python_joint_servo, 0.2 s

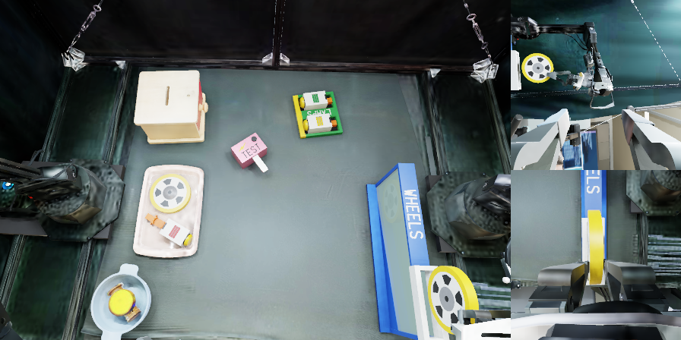R joints 56 -4 -1 -11 110 145, -215 -280 271, 33 -1 -94, 0 -100 1, 14. L joints -69 12 23 104 95 -37, -273 142 321, 28 -93 26, -3 26 96, 46. Camera -201 28 784, 36 2 -93, 4 -100 -1
right.servo_j([0.974, -0.074, -0.010, -0.194, 1.922, 2.526])
right.gripper.move(0.014)
left.servo_j([-1.213, 0.203, 0.406, 1.819, 1.661, -0.648])
left.gripper.move(0.046)

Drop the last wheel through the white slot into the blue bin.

right.servo_j([0.946, -0.050, -0.017, -0.168, 1.927, 2.508])
right.gripper.move(0.000)
left.servo_j([-1.212, 0.207, 0.409, 1.819, 1.660, -0.649])
